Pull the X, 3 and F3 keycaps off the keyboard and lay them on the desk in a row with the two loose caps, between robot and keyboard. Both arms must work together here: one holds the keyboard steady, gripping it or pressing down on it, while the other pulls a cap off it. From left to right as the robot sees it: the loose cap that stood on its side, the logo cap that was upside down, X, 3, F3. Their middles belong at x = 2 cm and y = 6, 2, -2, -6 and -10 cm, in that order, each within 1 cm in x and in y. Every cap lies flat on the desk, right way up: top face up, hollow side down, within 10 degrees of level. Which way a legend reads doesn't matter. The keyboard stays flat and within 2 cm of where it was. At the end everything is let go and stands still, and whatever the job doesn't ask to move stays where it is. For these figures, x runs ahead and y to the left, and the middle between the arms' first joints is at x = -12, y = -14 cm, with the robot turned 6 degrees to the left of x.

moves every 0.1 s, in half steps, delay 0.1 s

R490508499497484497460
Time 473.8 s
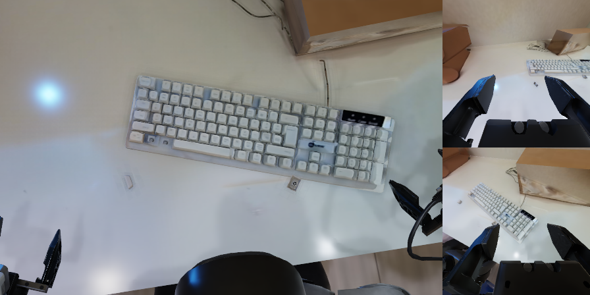C581 R568694276453559566584507554080e582687212 L435695255520526595598497481080e460704193

R480516498494468495460
R466530499490444488466
R456538498489428485485
R452544497489420482494e536448535
R450544495491418481500e533446547
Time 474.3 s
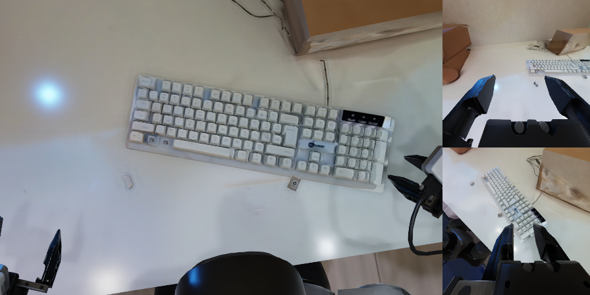C581 R562699276439567543561505579031e585683216 L435695255520526595598497481080e460704193

R446542494492418482500
R446542494495420485500
R449546491498418482500
R451548491499418477500e503462583
R453548490502418477500e496466585
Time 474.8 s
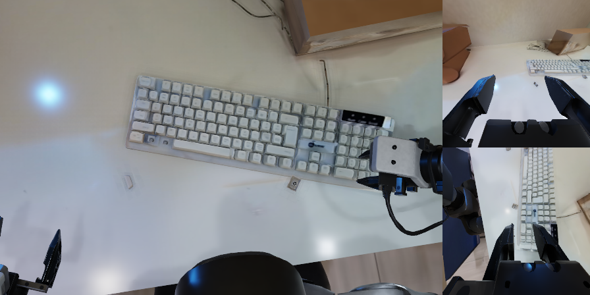C581 R551708276437578500503502600031e590675231 L435695255520526595598497481080e460704193

R453550487502420480500
R451552485503420481500
R455552484506420478500
R458552486509420478500e458524570
R460548491513420480500e455518567
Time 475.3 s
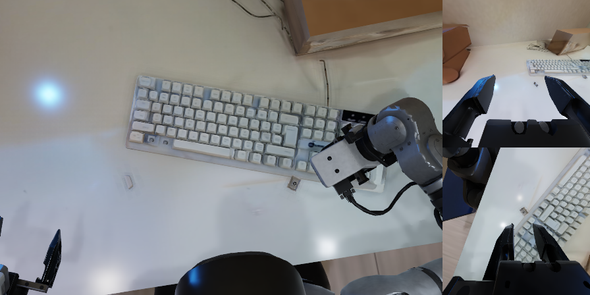C581 R539718275459587472444500583031e584676249 L435695255520526595598497481080e460704193

R464544492515424484500
R466542490514430488500
R479534497512450492500
R487530502510468495500e480494525
R493514505507484498500e492486517
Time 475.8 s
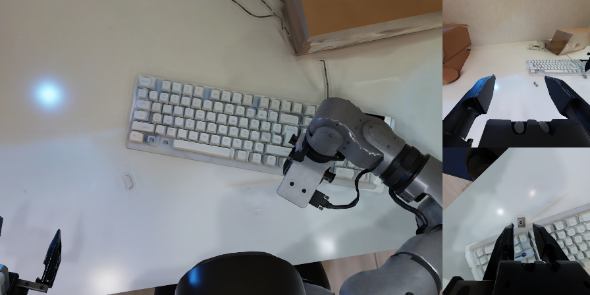C581 R532728273484593466411501546031e575681260 L435695255520526595598497481080e460704193

R494504503503494500500
R496496502
R495492506
R493492507
R493492507
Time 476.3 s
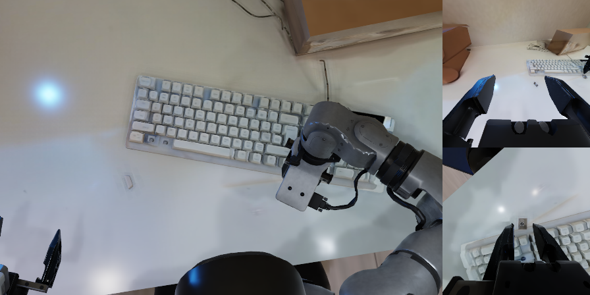C581 R532730273487593466409503542031e574680261 L435695255520526595598497481080e460704193

R495492506
R496494504
R497496503
hold
hold
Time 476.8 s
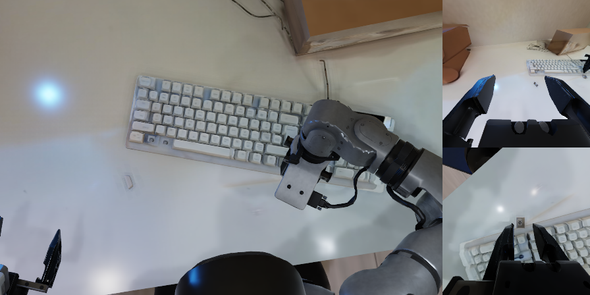C581 R531729274487593467409502542031e574679261 L435695255520526595598497481080e460704193

hold
R501514496
R502528491501502501500
R505532491
R505530491e502492504
R503526494e498488509
R504524493
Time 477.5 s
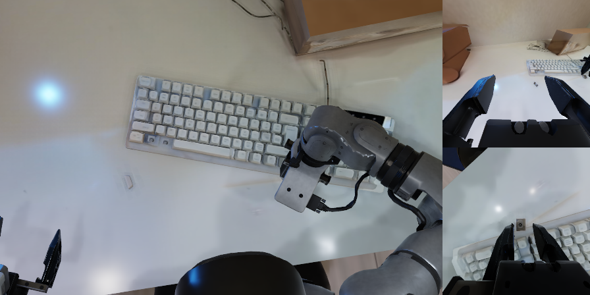C581 R531733273485594469410499543031e575680261 L435695255520526595598497481080e460704193

R502518491
R501510496
R501506496
R501504496
R501504496
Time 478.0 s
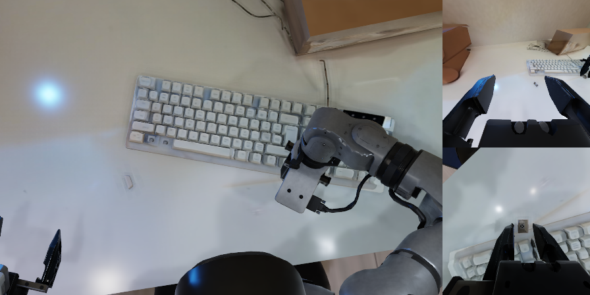C581 R532735273485594469410500543031e575679262 L435695255520526595598497481080e460704193

R501504496
R500504497
hold
hold
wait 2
R500500500499502499476
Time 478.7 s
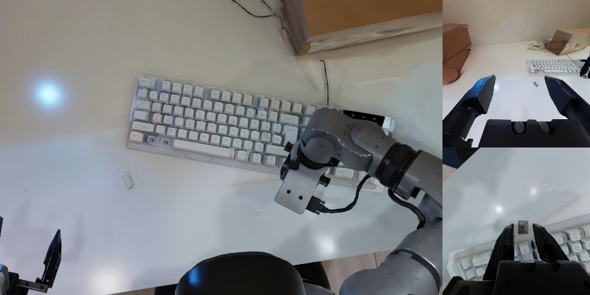C581 R532736273486594468409501542031e574679262 L435695255520526595598497481080e460704193

R501500499499502499476
R501500499500502500489
R500500500500502500493
R500500500500500500493
R500500500500500500493
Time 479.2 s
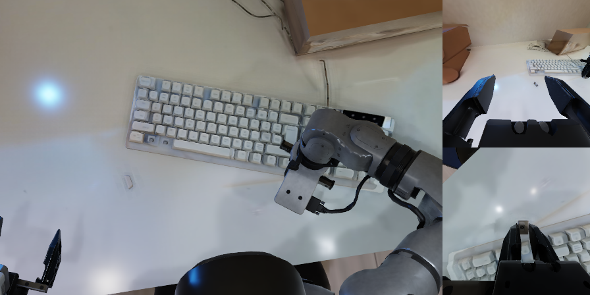C581 R532736273486594468410501543015e574679262 L435695255520526595598497481080e460704193

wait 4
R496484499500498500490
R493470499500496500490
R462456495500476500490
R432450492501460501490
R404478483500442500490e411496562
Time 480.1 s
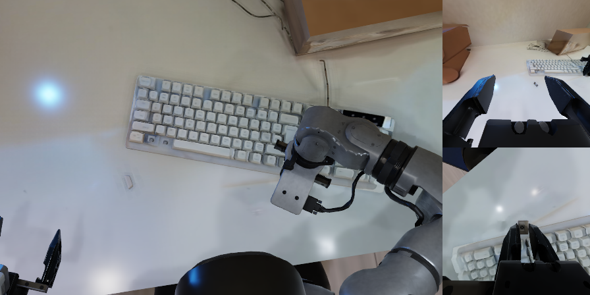C581 R528731272488594467406500535012e571678264 L435695255520526595598497481080e460704193

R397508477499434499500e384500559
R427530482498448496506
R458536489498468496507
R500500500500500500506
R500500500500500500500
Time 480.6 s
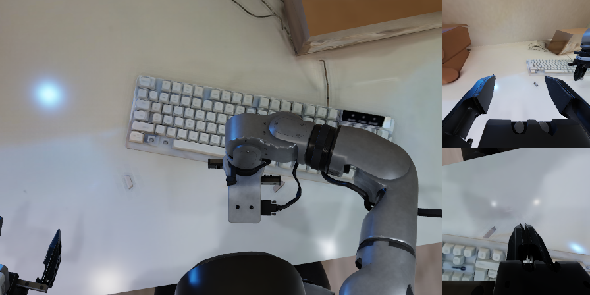C581 R510732269500593464400500500004e553680273 L435695255520526595598497481080e460704193

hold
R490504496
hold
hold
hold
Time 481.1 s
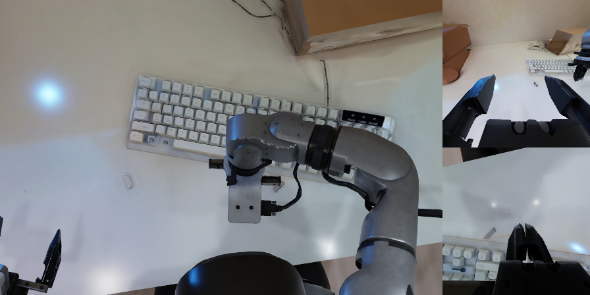C581 R510732268500593463400500501004e554680273 L435695255520526595598497481080e460704193

R500492503500514500528
R504484504497530500528
R509472502492554503515
R511466502490568505500e558472490
R510462504490576508500e563468484
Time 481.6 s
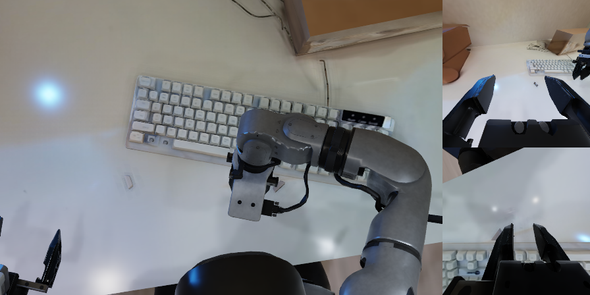C581 R513730269492592462403501522032e559679271 L435695255520526595598497481080e460704193

R510462501490578508500
R508468500489580509500
R509472502491580510500
R510480504492580512500
R513484506495580512500
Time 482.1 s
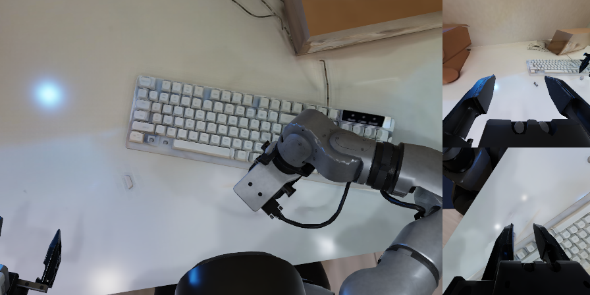C581 R516724269465588469433500575032e573674265 L435695255520526595598497481080e460704193

R513488509496580510500
R513490509498580511500
R513494509501580511500
R517494510501580511500e525536439
R518496513503578511500e515548436
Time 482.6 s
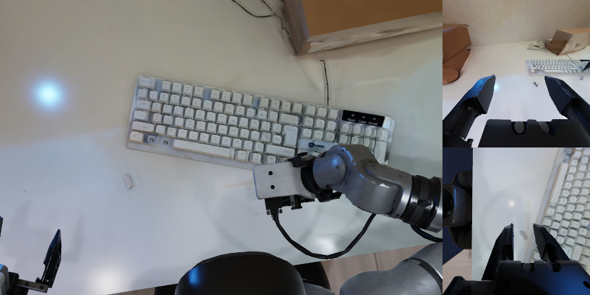C581 R519724269446584494490501600032e582677253 L435695255520526595598497481080e460704193

R519496517506580511500
R521496516509580508500
R523498513507580507500
R524500509507572504500e477554433
R527504506507564501500e479536437
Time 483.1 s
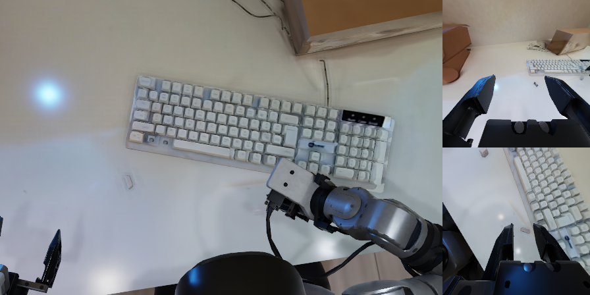C581 R521724271444578527546501589032e581690238 L435695255520526595598497481080e460704193

R517518499504542501500
R504528498502524504500
R504524501503510500500
R498512496
R495504493
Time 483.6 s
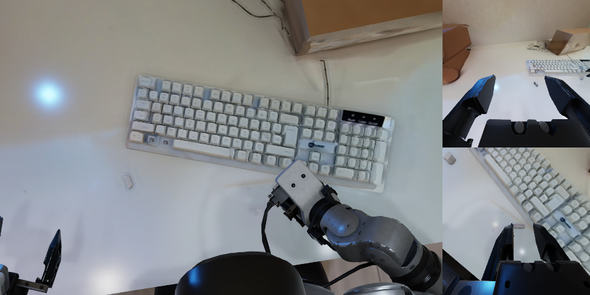C581 R525728273456576547572498570032e578695228 L435695255520526595598497481080e460704193

R497504492
R497504489
R497504489
R497502492
R498500496
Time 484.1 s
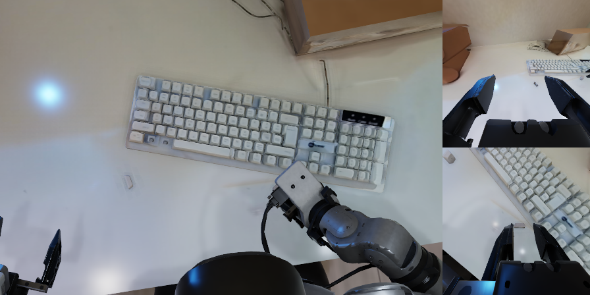C581 R525728272456577547572499570032e578695227 L435695255520526595598497481080e460704193

hold
hold
hold
hold
R499516499
R494530497499504499500
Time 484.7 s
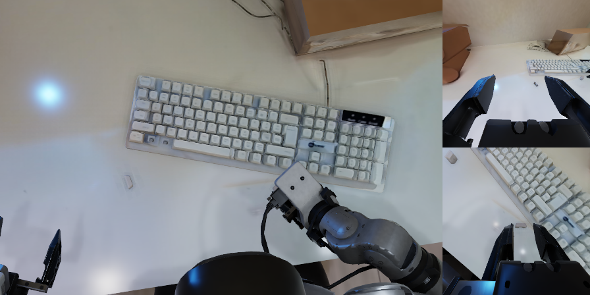C581 R524729272455577546571499570032e578695227 L435695255520526595598497481080e460704193

R496534499
R497530500
R499524501
R500522500
R500514500
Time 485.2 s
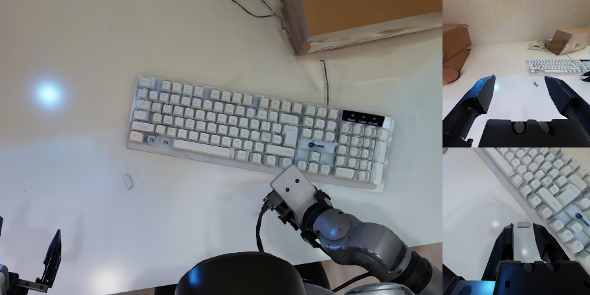C581 R523735272456577547572499569032e578695226 L435695255520526595598497481080e460704193

R501508501e506494505
Re505494507
hold
hold
hold
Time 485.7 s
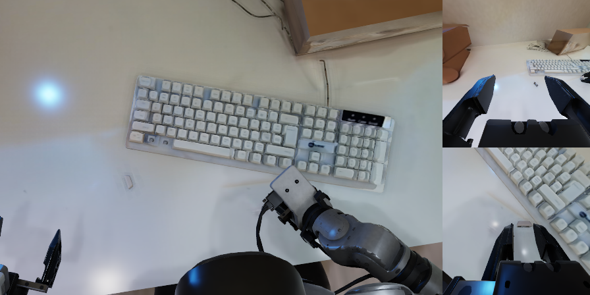C581 R524736272456577547572499569032e578695226 L435695255520526595598497481080e460704193

hold
R500500500500500500477
R500500500500500500477
R499500499500500500489
R499500499500500500490
